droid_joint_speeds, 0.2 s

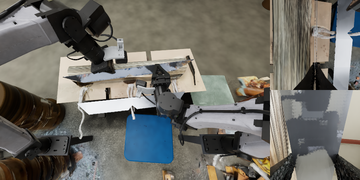R joints 66 111 40 63 60 -84, 302 -91 648, 99 9 -7, 6 4 100, 59. L joints -39 113 102 -68 18 41, 290 97 663, -7 -35 -93, -99 -10 11, 4. Camera 57 3 1065, 35 0 -94, -1 -100 0

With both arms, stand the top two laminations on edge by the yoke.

[0.01, 0.00, -0.01, 0.01, -0.04, 0.00, 0.19, 0.00, 0.00, 0.00, 0.00, 0.00, -0.01, 1.00]
